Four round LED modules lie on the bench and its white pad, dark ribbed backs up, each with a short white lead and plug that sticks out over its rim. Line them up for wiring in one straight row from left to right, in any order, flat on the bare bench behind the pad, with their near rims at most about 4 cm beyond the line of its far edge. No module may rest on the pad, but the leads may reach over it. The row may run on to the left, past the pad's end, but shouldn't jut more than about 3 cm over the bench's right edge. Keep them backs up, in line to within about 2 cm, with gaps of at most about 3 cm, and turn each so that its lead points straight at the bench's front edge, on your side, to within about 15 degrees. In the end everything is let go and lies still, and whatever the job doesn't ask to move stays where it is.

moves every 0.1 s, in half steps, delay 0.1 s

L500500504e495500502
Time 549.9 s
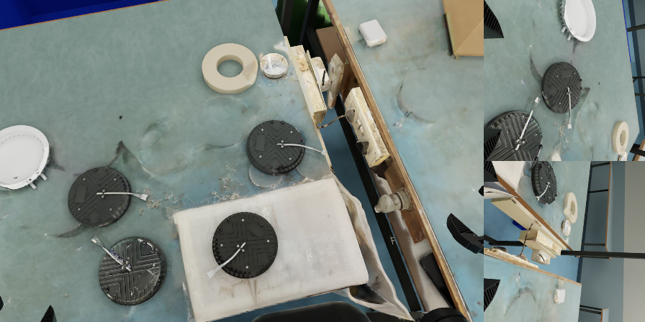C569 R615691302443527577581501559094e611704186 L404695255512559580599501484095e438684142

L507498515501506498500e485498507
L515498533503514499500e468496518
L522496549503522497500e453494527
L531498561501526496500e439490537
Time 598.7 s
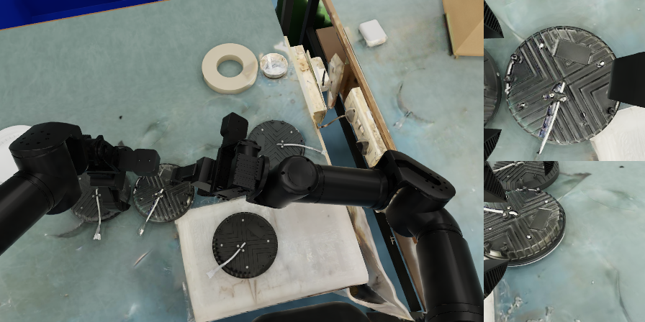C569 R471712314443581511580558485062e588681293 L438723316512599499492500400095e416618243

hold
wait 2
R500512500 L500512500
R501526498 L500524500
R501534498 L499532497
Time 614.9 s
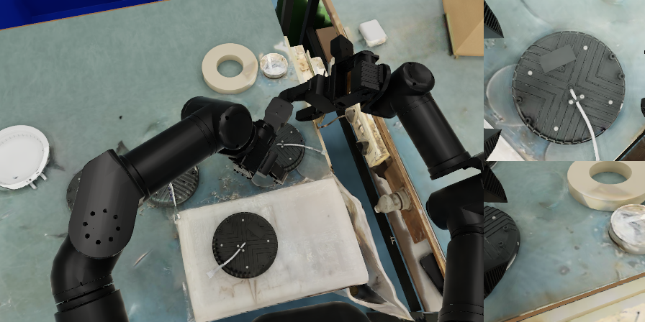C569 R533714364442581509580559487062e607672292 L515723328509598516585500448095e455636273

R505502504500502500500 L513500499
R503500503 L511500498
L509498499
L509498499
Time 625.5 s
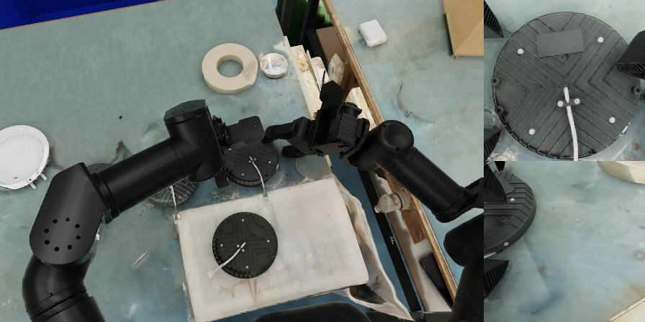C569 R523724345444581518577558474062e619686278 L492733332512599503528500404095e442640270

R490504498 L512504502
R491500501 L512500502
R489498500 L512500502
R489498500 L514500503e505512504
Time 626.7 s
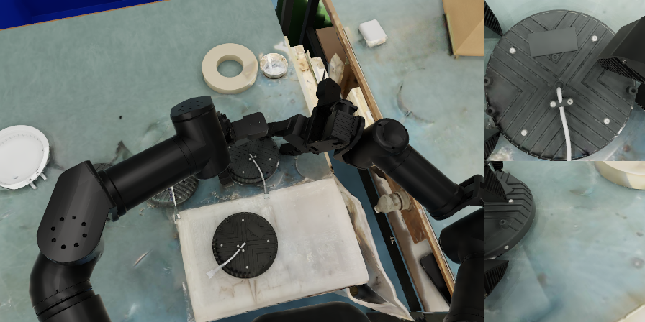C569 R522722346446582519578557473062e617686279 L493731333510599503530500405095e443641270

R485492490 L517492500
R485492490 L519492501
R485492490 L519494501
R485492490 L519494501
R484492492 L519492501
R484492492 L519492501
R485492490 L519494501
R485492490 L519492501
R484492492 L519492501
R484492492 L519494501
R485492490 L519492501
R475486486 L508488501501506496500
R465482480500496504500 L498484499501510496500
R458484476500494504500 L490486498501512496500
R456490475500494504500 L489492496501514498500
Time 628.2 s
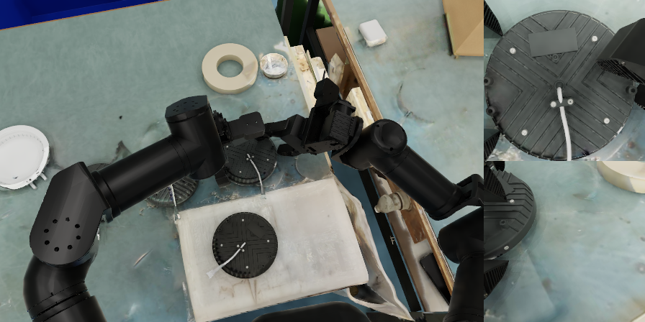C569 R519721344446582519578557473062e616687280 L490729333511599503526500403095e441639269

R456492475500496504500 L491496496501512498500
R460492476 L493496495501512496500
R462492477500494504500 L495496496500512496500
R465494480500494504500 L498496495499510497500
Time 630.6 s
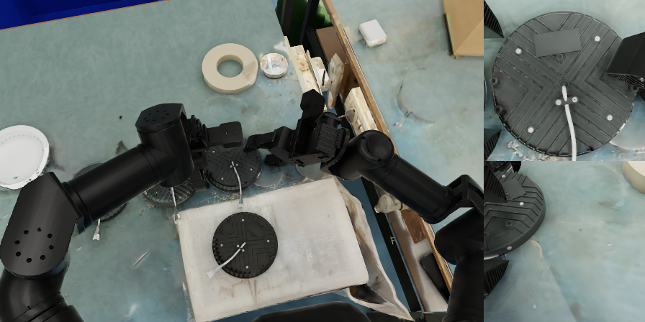C569 R513723338444581518577559476062e615688279 L480732331512599501514499401095e433638265

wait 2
R501488498 L500488500
R503476499 L500476500
R502468501 L500470500
R501466503 L500468500
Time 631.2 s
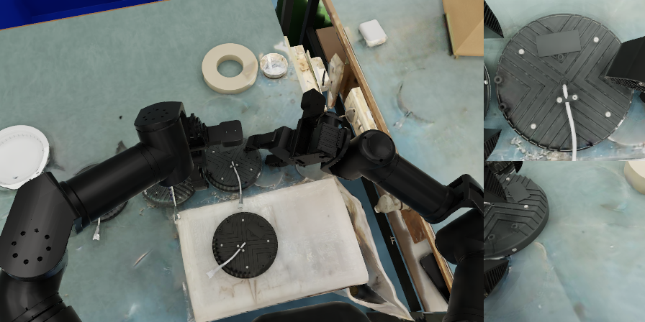C569 R513720338444581517577559476062e615687280 L480729331512599501514499401095e432637265

R499468502 L502470501
R500472494 L503472497503502499500
R501476485 L504476491503504499500
R503486475 L504486484500506500500
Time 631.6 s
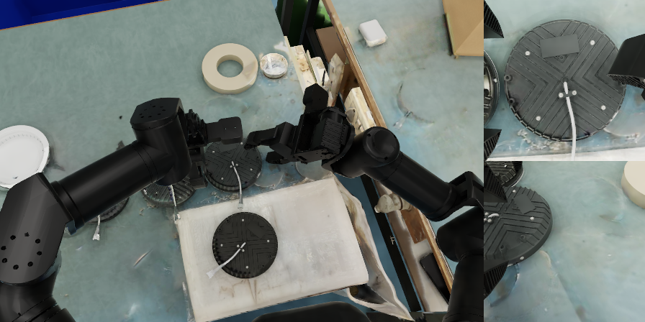C569 R513714336444581518577559476062e617686280 L480724330512599502512500401095e431634263

R504496472500498500500e521488495 L506492483500508500500
R505500470e523486496 L504498482500508500500
R504498472 L503498482500508500500
R501498468500498500500 L503498482500508500500
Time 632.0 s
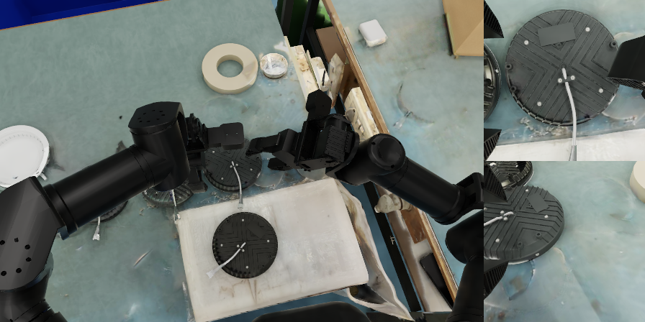C569 R514714331444581517577559477062e620684279 L481723326512599501507500400095e429632262

R501500468 L503498482500508500500
R503498469500498500500 L503498480500508500500
R504498472 L503498480500508500500
R504498472 L503498482500508500500
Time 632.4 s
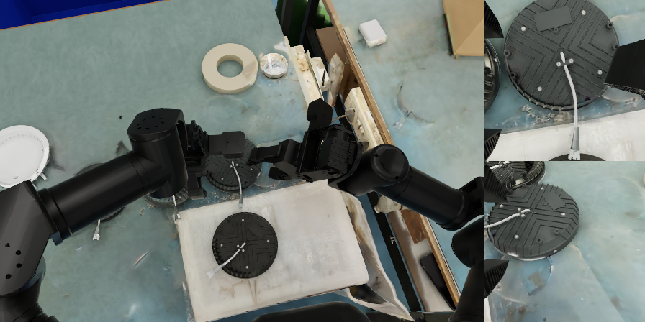C569 R514713325443581516578559478062e623684277 L482722322512599500501500400095e427631260

R504500472500498500500e517488494 L503500482500506500500
R503500469e517486496 L503500482500506500500
R502500471501496498500 L504498482500508500500
R501498468 L504498482500508500500
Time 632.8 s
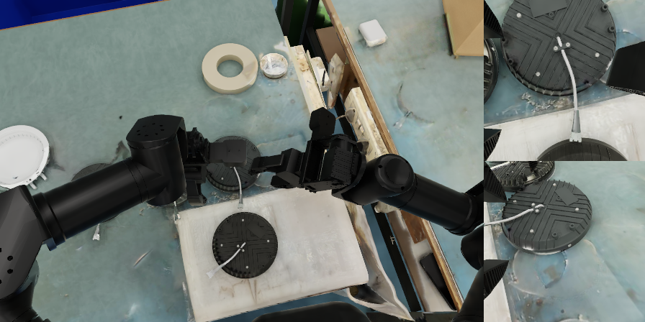C569 R515713319443581516578559479062e626683275 L482722319512599499496500400095e426630259

R503500469 L503498482500508500500
R504500467500498500500 L503500482500508500500
R503500469 L503500482500508500500
R504498474500498500500 L503498480500508500500
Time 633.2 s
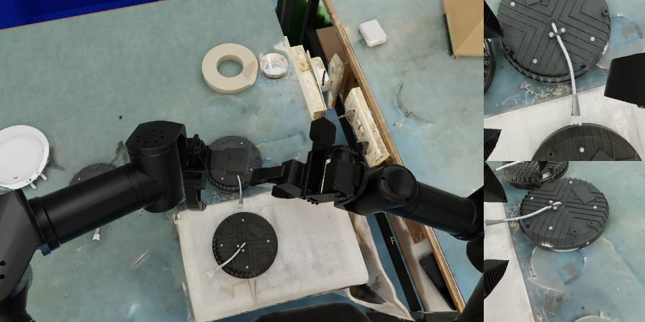C569 R516713312443581515579558480062e628683273 L483722315512599499491500400095e424630257

R502498473 L503498480500508500500
R502496471500498500500 L504498482500508500500
R503498469 L504498482500506500500
R504498472500496500500 L504496482500506500500e498486493
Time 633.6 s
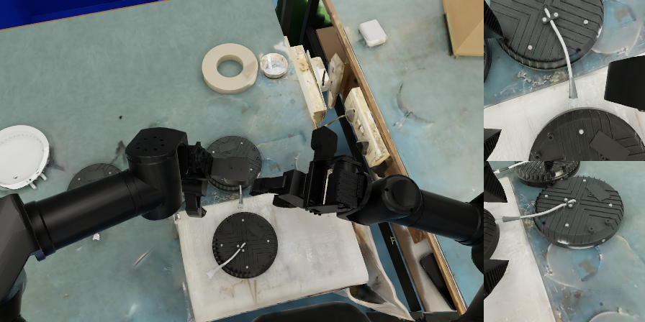C569 R516713306443581514579559481062e630682272 L484722311512599498486500401095e423628256

R504498472 L503496480500508500500e498484493
R502496471 L503496482500508500500
R502496471500498500500 L504498482500508500500
R502498471e513486494 L504498482500508500500
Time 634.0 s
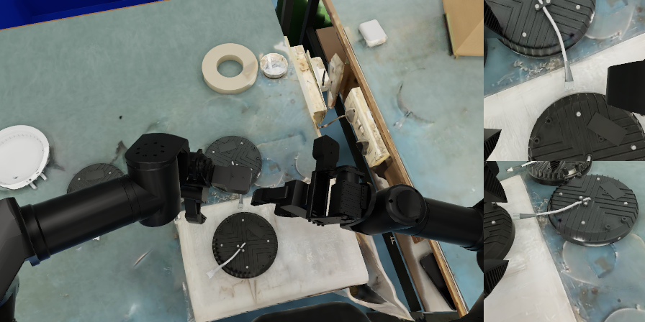C569 R516712300443581512579559483062e632682270 L484721307512599497481500402095e422626254

R504500472500496500500e515486495 L505498481500508500500
R503498469 L503500482500508500500
R502498471 L503500482500508500500
R502498471502498501500 L503498480500506500500
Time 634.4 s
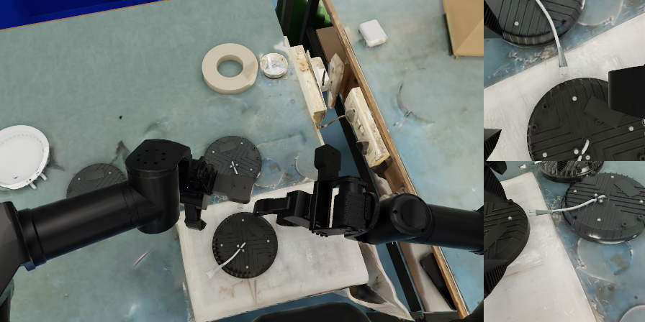C569 R517712295443581511579559484062e634680269 L485721304512599497475500403095e421626253

R503500469502496501500 L505498481500508500500
R503500469 L504498482500508500500
R502500471500496500500 L504498482500508500500
R502500471 L504500482500508500500
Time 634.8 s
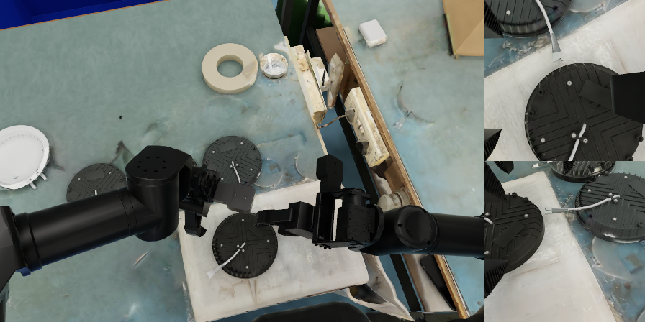C569 R518711289442581510580559486062e635680267 L486720300512599496470500405095e420625252

R502500471 L504500482500506500500
R502502473498496499500 L504500482500506500500
R501502475 L503500486
R504502478 L504500489500506500500
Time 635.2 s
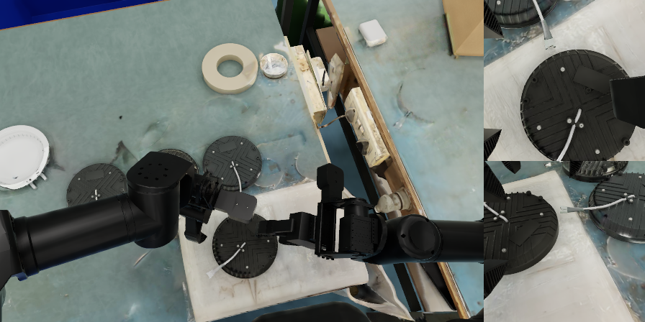C569 R518711284442581509580559488062e636679266 L487720296512599495466500406095e419625251

R503502480 L504500489
R503502482500498500500 L502500488500504500500
R502502484 L502500490
R501502485 L503500493500504500500
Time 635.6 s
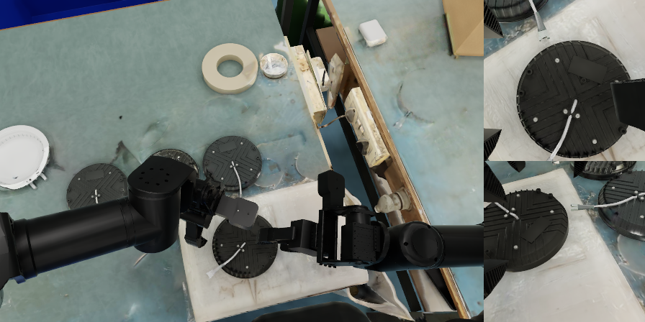C569 R519711280442581508580558489062e637679265 L487720294511599495463500407095e419624251

R500500487 L502500494
R500500487500498500500 L502500494500504500500
R502502490 L502500494
R502502490 L502500494
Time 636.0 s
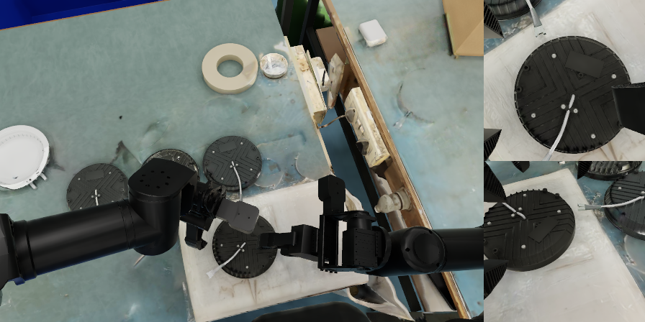C569 R519711278442581508580559489062e637679265 L488720293511599495461500408095e419624250

R502502490 L500500494
R501502492 L500500496500502500500
R501502492 L501500496
R501500492500498500500 L501500496
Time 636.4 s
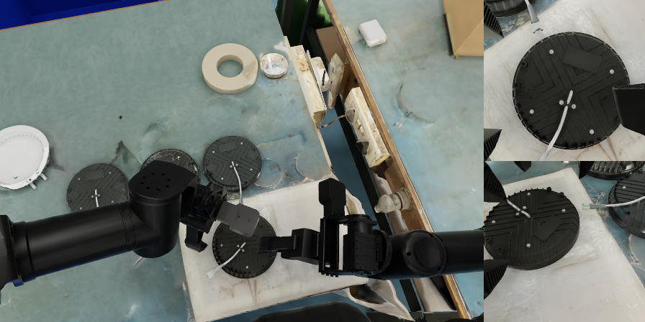C569 R519711277442581508580559489062e638679264 L488721292511599495460500408095e419624250

R501500492 L501500496500502500500
R502500494 L501500496
R501500492 L501500496500502500500
R501500492 L501500496
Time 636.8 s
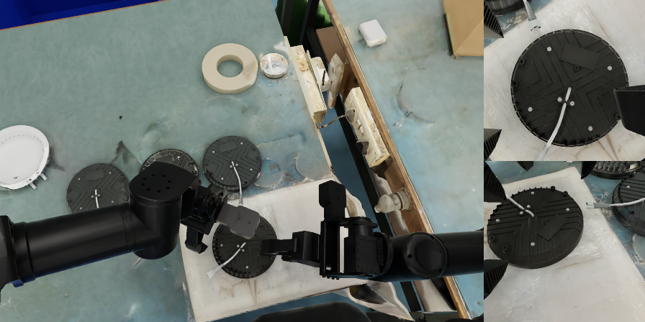C569 R519711275442581507580559490062e638679264 L488721291511599494459499409095e419624250

R501500492 L501500496500502500500
R500502494 L502500494
R500502494500498500500 L501498496500502500500
R500502496
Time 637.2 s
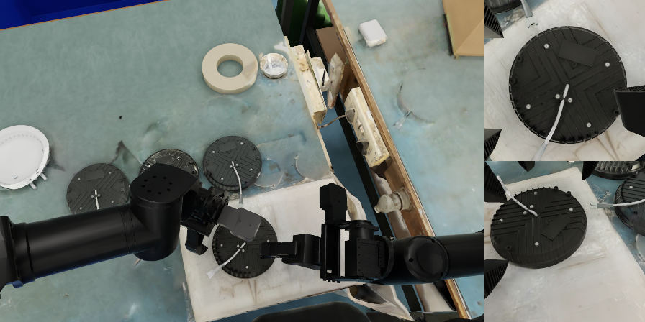C569 R519711274442581507580559491062e638679263 L489720290511599494458499409095e419624250

hold
hold
hold
R499512497 L499512502502504501500
R497524497 L501524503500506500500
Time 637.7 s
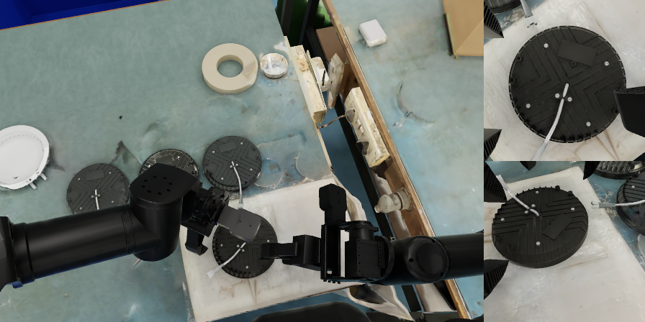C569 R519712273441581507580559491062e638679263 L488721291511599495457500410095e419624250

R500532496498502499500 L502532501498506499500
R500530496 L503532503500506500500
R500528496 L504530501500506500500
R500526496 L502528501
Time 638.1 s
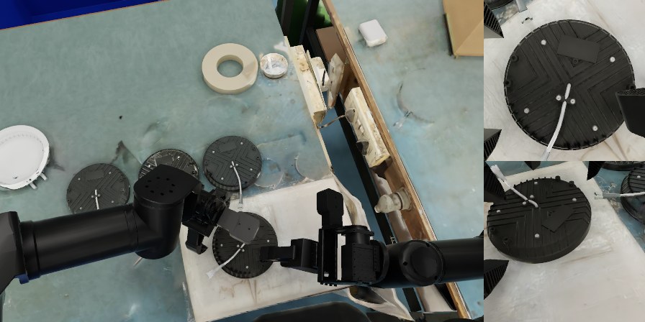C569 R519718273442581507580559490062e639681261 L489726291511599495453500412095e419626252

R500522496500502500500 L502522501498504499500
R499514497 L502514501
R500510500 L502510501
R494508504 L506510496
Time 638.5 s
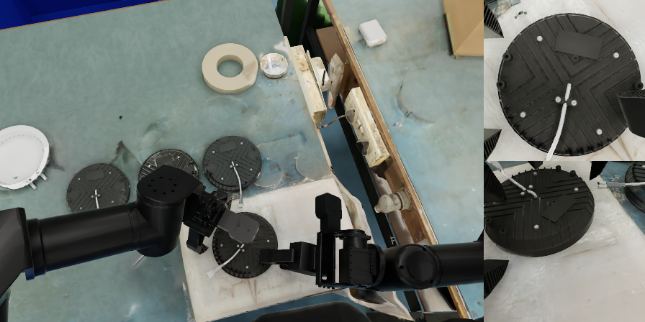C569 R519721272442581508580559490062e638682260 L489729292511599494451500413095e420628253

R490510505e486524497 L511512493
R490508505e486524497 L512510492
R492504505 L511504493
R493500506 L510500495
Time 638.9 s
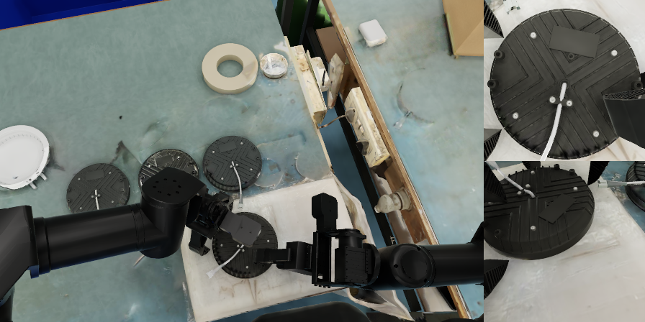C569 R517722273441581507580559490062e637685260 L490731291511599494451500413095e421628254

R492498505 L512500496
R491496507 L513500494
R491494507 L514500492
R488492508 L516500491
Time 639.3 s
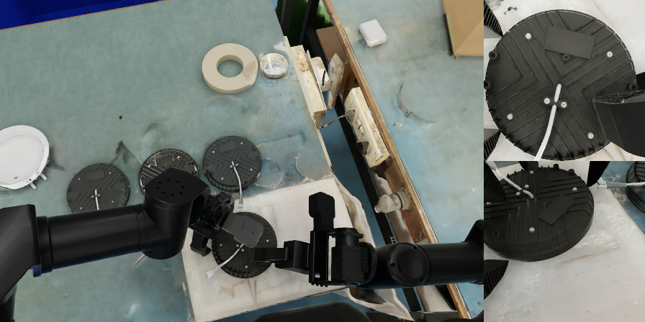C569 R516722273443582507581558490062e635687261 L490731291510599494452500412095e421628254

R486492508 L519500490
R486490508 L521500489
R486490508 L521498489
R487478506 L521486489
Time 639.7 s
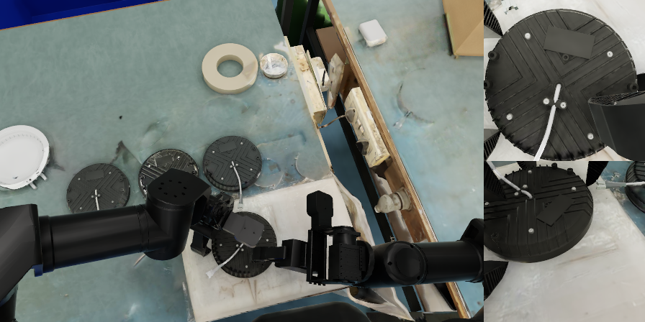C569 R516722273444582507582557489065e633688262 L490731291509599495453499412095e422628255

R489466507502502505507 L523476489
R486468508504500506500 L521478491
R486478508504500506500 L521488491
R487482506502500507500 L519494490
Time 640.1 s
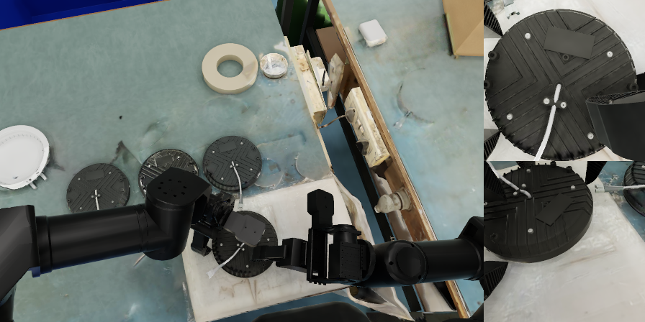C569 R516720273445583506582556489065e633688263 L491728291509599495453499412095e422627254

R487484506502500507500 L519494490
R486484508504500506500 L521494491
R486486508504500506500 L521496491
R486486508504500508500 L521496491
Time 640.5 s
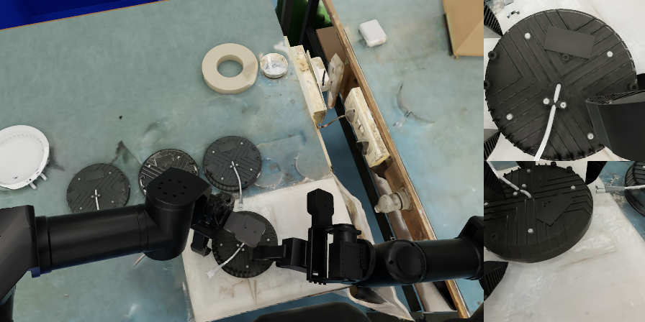C569 R516720273445583506582555488065e633688263 L491728290509599494453499412095e422627254

R486486508504500508500 L521496491
R486486508504500508500 L521496491
R486486508504502506500 L521496491
R486486508504502506500 L521496491
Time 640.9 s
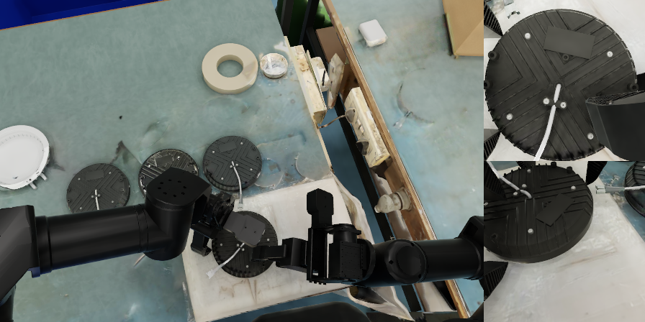C569 R516720273445583506582556488065e633688263 L491728291509599495453499412095e422627254

R487484506504500508500 L519496490
R487484506504500508500 L519496490
R487486506504500508500 L521496491
R487486506504500508500 L521496491
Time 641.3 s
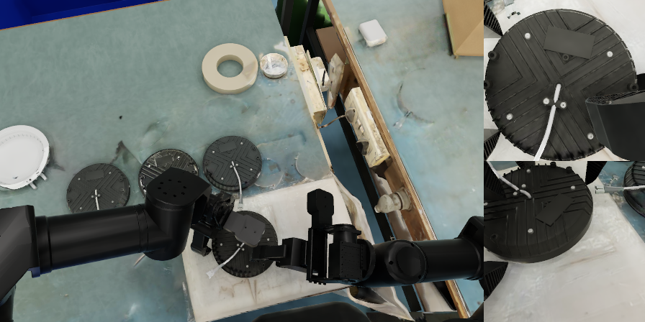C569 R516720273445583506582556488065e633688263 L491728291509599495453499412095e422627254

R487486506504500506500 L521496491
R487484506504500506500 L521496491
R487484506504500506500 L521496491
R487484506504500508500 L521496491
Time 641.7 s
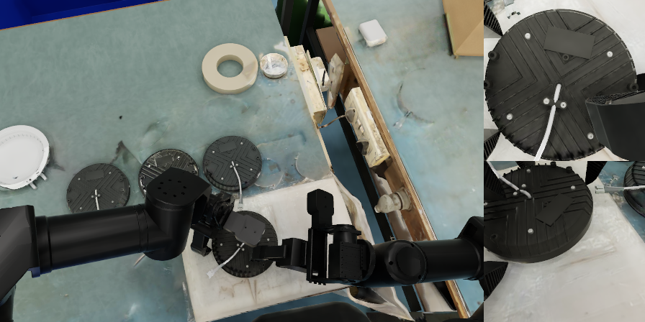C569 R516720273445583506582556489065e633688263 L491728291509599495453499412095e422627254

R487484506504500508500 L519496490
R496480511502496507500 L522490481500488496500
R506476517502492507500 L526484471500474496500
R511478523506492507500 L532486471501470496500
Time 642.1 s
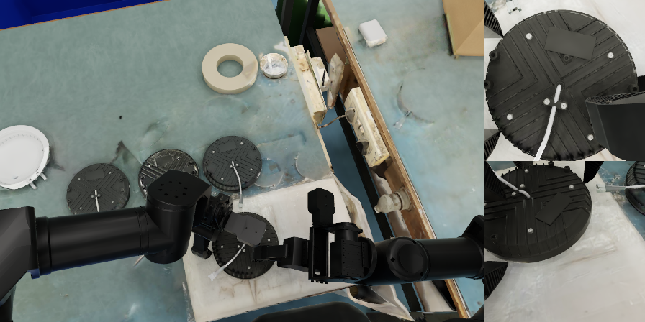C569 R518719274444583504582556490065e635685263 L491728288509599495464499407095e422628255

R511484521506492507500 L535490475501470496500
R512486519502492507500 L539494476501474496500
R512486519502494507500 L543492482502478494500
R512488519502494505500 L544492485502480494500
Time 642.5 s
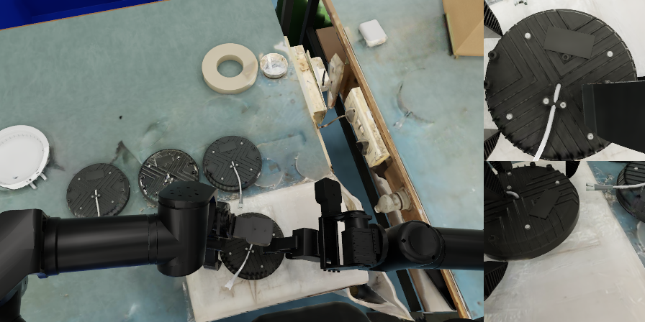C569 R522718278444583502582556495065e640677262 L494727283509600498487499401095e423631257

R512488519502494505500 L545492487500480494500
R511488523502496505500 L546492492500482494500
R511488523502498505500 L547492494502484494500e532498523
R511490521502498505500 L546492496502484494500e535484520
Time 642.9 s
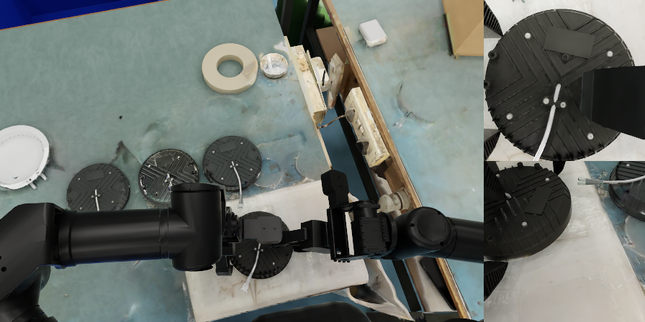C569 R527719281444583500583556498065e644671260 L498727281509600500503500400095e427635261

R510488525502498507500 L545492500500484496500
R508488524502500507500 L545494500500484494500
R508488524 L543494499500484494500
R507488522 L543494499500482494500e530474511
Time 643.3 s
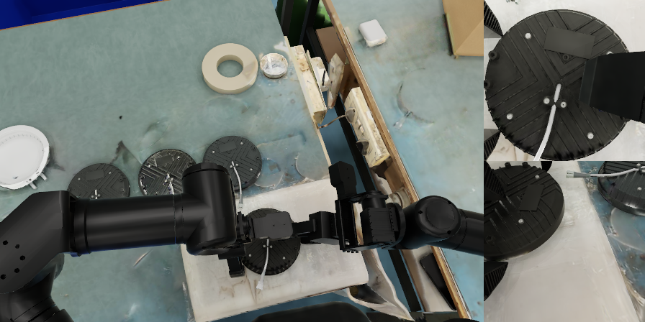C569 R531718286443582501582557499065e646666259 L502727281509600502516500401095e432633264

R508490524 L544494502500482494500e531468509
R503488525 L541494505501482496500
R503488525 L541494505500482496500
R502486524 L541494505500482494500
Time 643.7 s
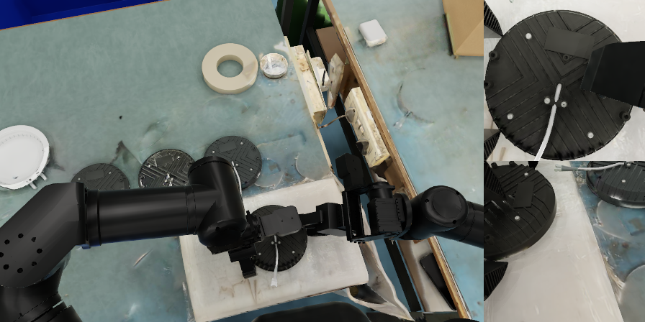C569 R535719290444583501583556499065e647664258 L507727281509600503529500404095e437629265

R501486526 L540494508502482494500
R499488525 L540494508501482496500
R500488523 L540494508501482496500
R498488523 L539494510502484494500
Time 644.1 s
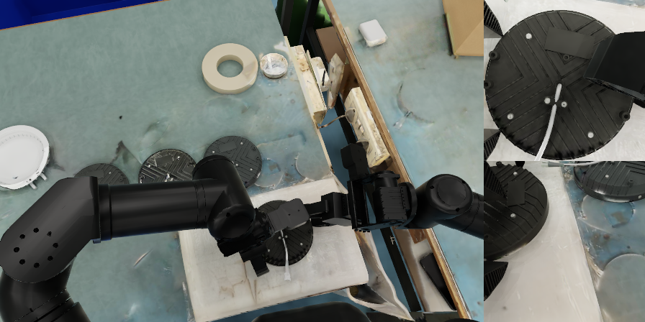C569 R538719296444583502583556499065e648663259 L512726282509600504541500409095e441627267

R498488523500500506500 L536494513502486494500
R499488521500502506500 L535494515501488496500
R499486521500504506500 L534496517501490496500
R499486519500504506500 L535496522501494496500e519516511
